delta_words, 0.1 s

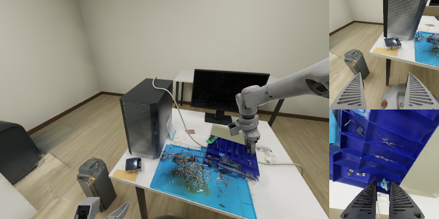R 483 576 539, 33 95 -3, 8 0 100, 35. L -209 574 261, -2 65 76, 100 1 2, 119. Base. Camera 641, 0 50 87, 100 0 0

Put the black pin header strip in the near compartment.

R right 1 up 1 away 1 tipaway 0 open 1 L right 0 tipaway 0 B500500500
